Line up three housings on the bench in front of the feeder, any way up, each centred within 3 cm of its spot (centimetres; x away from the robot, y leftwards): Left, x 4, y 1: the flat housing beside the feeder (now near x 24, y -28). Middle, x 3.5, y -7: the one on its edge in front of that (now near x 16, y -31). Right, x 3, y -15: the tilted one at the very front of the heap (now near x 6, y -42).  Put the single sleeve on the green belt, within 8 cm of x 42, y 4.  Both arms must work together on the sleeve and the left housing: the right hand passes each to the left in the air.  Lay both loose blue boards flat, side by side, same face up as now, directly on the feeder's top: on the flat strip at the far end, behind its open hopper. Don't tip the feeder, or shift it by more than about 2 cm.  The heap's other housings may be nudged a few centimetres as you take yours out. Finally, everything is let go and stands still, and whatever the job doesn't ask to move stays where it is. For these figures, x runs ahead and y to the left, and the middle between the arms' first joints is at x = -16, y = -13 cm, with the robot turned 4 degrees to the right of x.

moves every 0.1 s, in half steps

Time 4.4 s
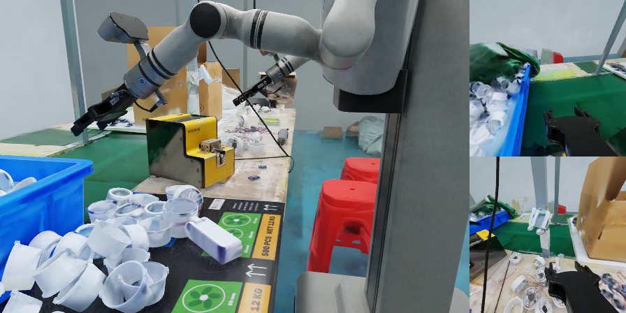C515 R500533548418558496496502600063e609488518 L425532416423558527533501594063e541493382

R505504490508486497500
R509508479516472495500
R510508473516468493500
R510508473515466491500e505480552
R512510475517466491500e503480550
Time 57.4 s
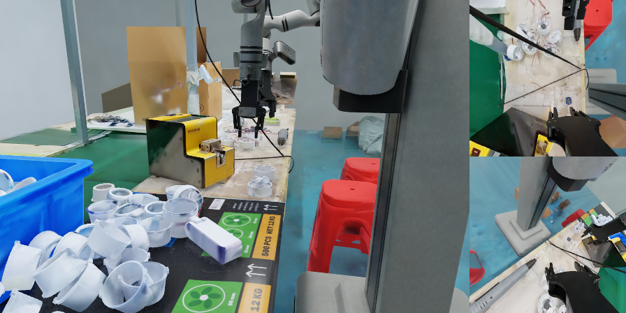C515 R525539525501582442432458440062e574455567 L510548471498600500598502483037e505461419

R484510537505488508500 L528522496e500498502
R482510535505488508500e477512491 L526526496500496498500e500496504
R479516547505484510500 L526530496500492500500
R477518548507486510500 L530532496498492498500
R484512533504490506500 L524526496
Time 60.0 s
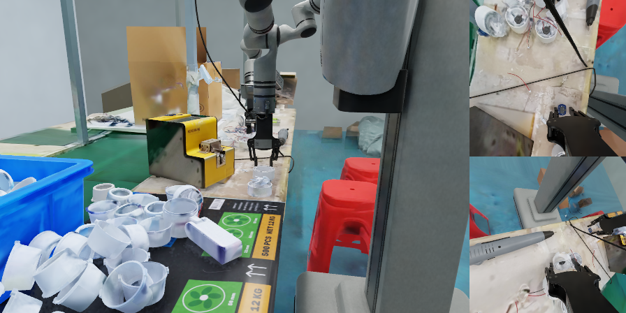C515 R516561534501587451456456422062e561465559 L520568469501600500600499499034e508464422

R501522488 L496506502
R499512492 L498502500
R500508494 L502502500
R500504496500500500477 L502502500500502500479
R502502500500500500477 L500502500500502500479
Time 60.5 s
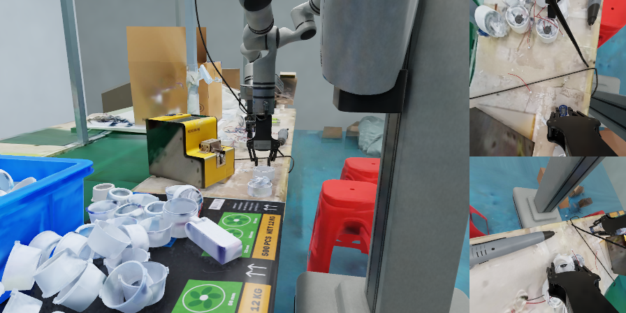C515 R517563533501587451456456422052e561467558 L519569469501600500600499498024e508463422

R500500500500500500486 L500500500500500500487
R500500500500500500489 L500500498500500500493
R502500500500500500489 L502500498500500500493
R502500500500500500489 L500500498500500500493
R500476504 L498474498
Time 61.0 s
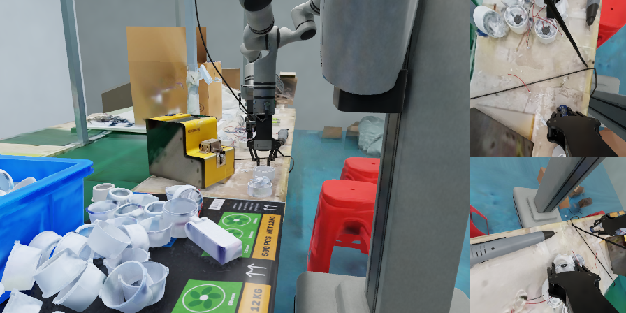C515 R517563532501587451456456422051e561466559 L520568469501600500600499498021e508462422

R500452506 L498448498
R501428512 L494420500
R503418516 L494402498
R503448514 L492438501
R503484508 L492482499
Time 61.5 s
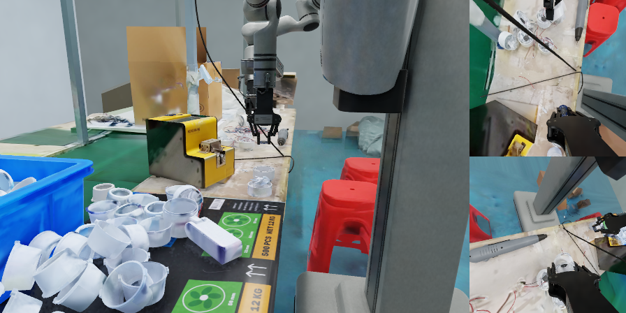C515 R516549534500587451456456421051e565459564 L520551469501600500600499498021e503454421

R504498502 L498498496
hold
hold
hold
hold
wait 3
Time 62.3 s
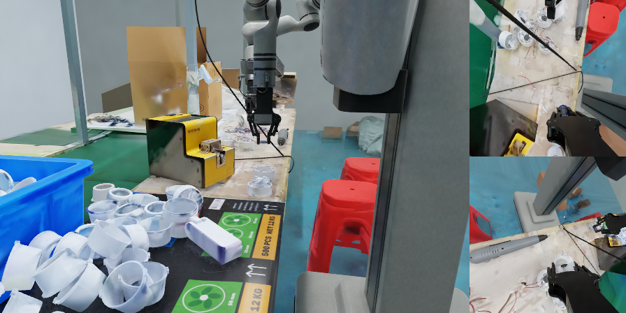C515 R517548534501587451456456422051e566459564 L519551469501600500600499498021e502453421

R515486479504500500490 L484480493500504502490
R527474456508500501490 L467458486500510502490
R535470452512498503490 L455450485500512502490
R523484478508498501490 L471470492500506502490
R521484477508498501490 L473470490500506502490
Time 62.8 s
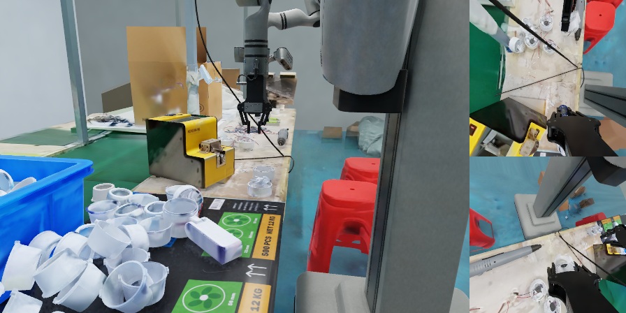C515 R522542525500590456456461419051e573455567 L513543466500600500600500490021e499447417

R525476460512500501490 L469458486502510502490
R533470448512496503490 L455450483502510504490
R516486475508496503490 L473470490500506502490
R510490469508496503490 L469472490500506502490
R511484451512500503490 L461464488500512500490
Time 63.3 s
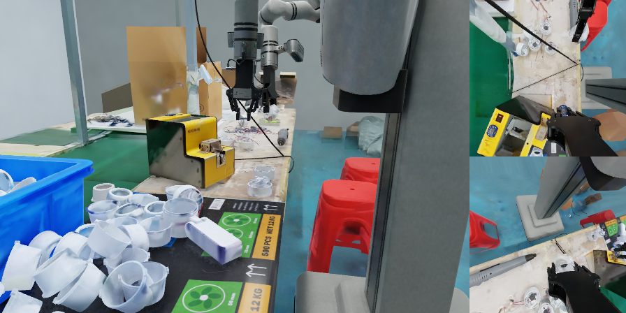C515 R529537514500594465456468416051e574452568 L504533463499600500598502481021e495441411

R514478433512494505490 L447456485500510502490
R502488436514494505490 L445462486500510502490
R493496430512494503490 L441468484502510504490
R487498427510494503490 L441470484502510502490
R485506425510494503490 L439478484500512502490
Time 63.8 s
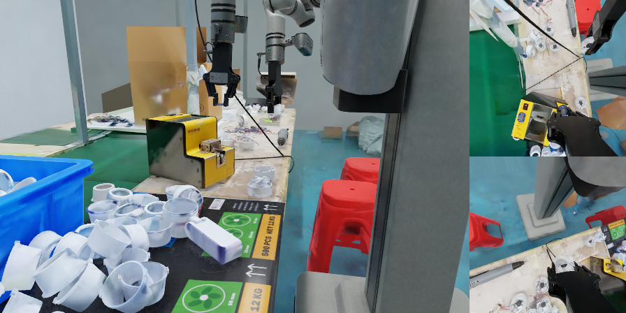C515 R529535499499597475456477413051e560456564 L491525459497600501595503470021e493435405

R481514425510492505490 L437482486500510502490
R479516423510492505490 L437484486500510502490e499504488
R487508453506496504490 L463492492e500508494
R487512455506496502490 L463498490500504500490
R483524447510498501490 L447498491500510500490
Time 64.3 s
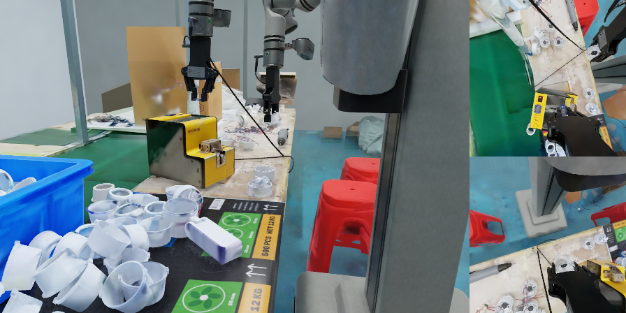C515 R525540483497599485458485410051e541464547 L476521456495600502592505460021e493435404

R477526427510494503490 L433496488500510502490
R489514455506494502490 L464496496502506502490
R489516455506496502490 L466498498502506502490
R483530449512498501490e473522418 L445498493502510502490
R482532431510496503490 L433496490500510502490
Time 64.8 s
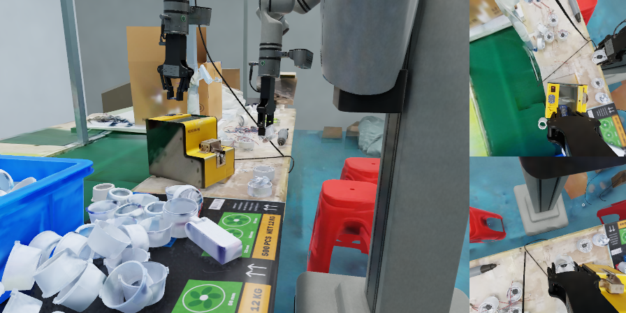C515 R520546471496600494460493409051e531469529 L462520453494600503588507452021e493435405

R493518456506496502490 L464498500500506500490
R496532472506496502490 L478518503502506500490
R493558478512498503490 L474538500502514502490
R494562470510496503490 L467544492500512502490
R498542476e492496466 L484536495
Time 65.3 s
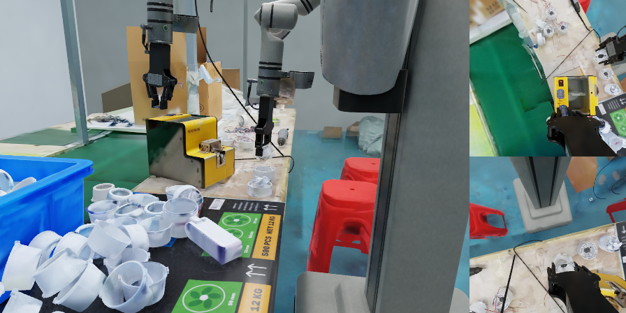C515 R519558464494600502461500408051e530472516 L454526452493600504583508445021e494438409

R501528490e489490489 L496526500
R498520498 L500520502
R498516500 L500518498
R498512496 L500514498
R500510496 L500512498
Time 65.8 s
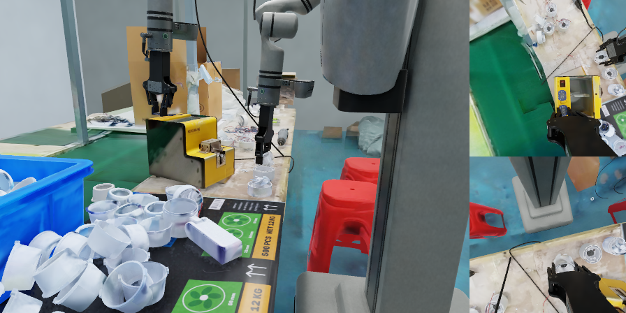C515 R519562464494600502462500408051e529471514 L454530453493600504583508445021e495440410

R500506496500500500514e492488495 L500508498500500500514
R502502498500500500513e490488495 L500506498500500500509
R498498498500498500509 L500504498500500500505
hold
hold
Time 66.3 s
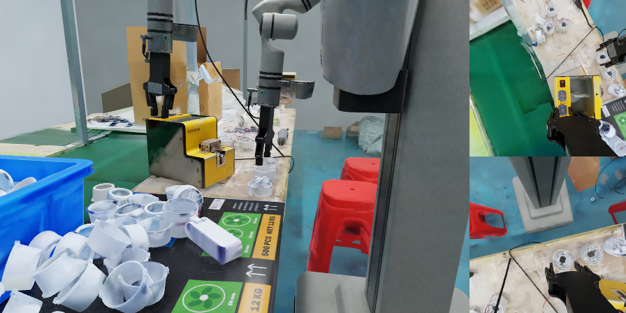C515 R519563464495600502462500408062e528470514 L454531453493600504583508445029e495440410

hold
hold
R498472498 L500476498
R500442498 L500448500
R500450500492500503500 L496430502500500502534
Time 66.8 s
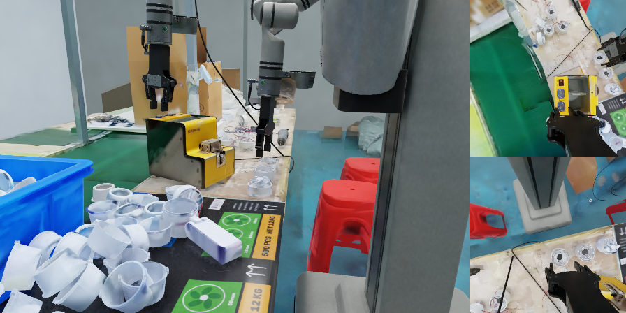C515 R519556462495600500462498407062e526468515 L454524452493600504583508445035e494437409

R498472502486500503500 L498434504500500502534e498478498
R496486506486502503500 L500446502500500500523e500484502
R496488504488502503500 L500458498500500500505
R498492502492502501500e500490524 L498470500
R498486500486500501500e507490540 L500486502
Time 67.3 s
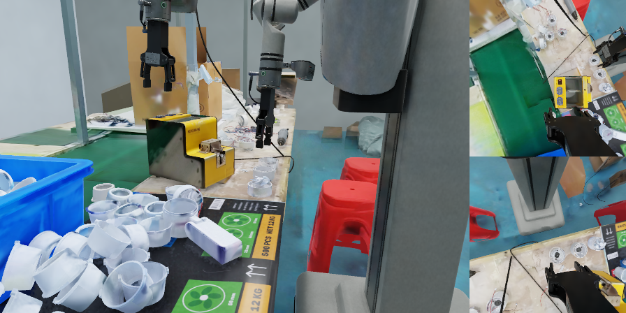C515 R519551462493599489462487408062e528466524 L454514452493600504583508445062e494433408

R500480500480500503500 L502496502
R500482506482502503500
R498490504490502503500
R496492502492502501500
R498490498490500501500
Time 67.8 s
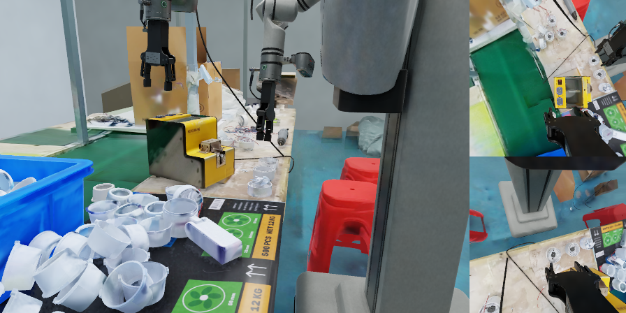C515 R519547462491597477462475411062e532466535 L454513452493600504583508445062e494433408

R500488502488500501500
R502488502488500501500
R500488502488502501500
R500492500492502501500
hold
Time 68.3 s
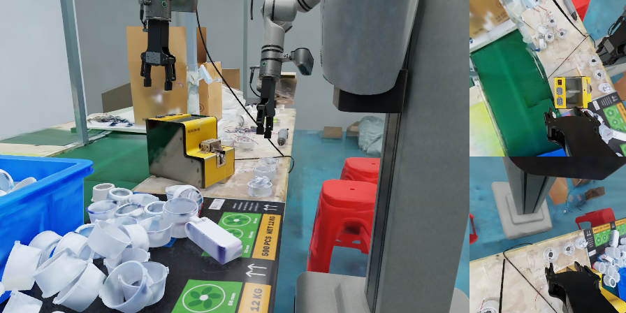C515 R519545462490594468462467413062e536465541 L454513452493600504583508445062e494433408

hold
hold
hold
hold
hold
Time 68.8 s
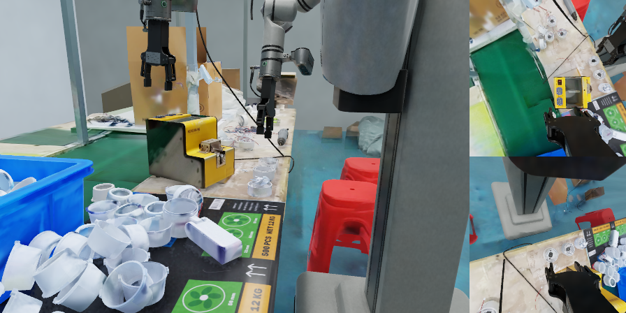C515 R519545462490594468462467413062e536465541 L454513452493600504583508445062e494433408

hold
hold
hold
hold
hold
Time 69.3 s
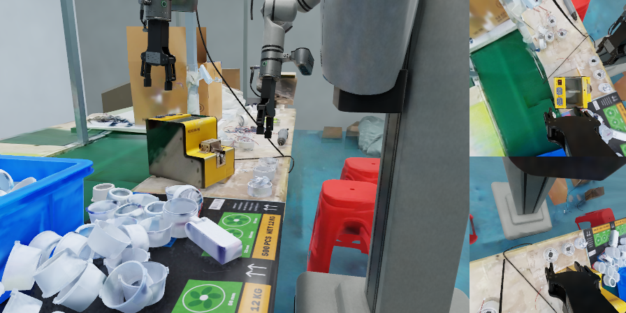C515 R519545462490594468462467413062e536465541 L454513452493600504583508445062e494432408

hold
hold
hold
hold
hold
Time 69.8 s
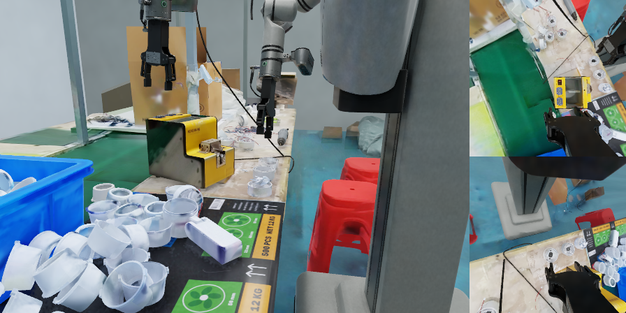C515 R519545462490594468462467413062e536465541 L454513452493600504583508445062e494432408

done
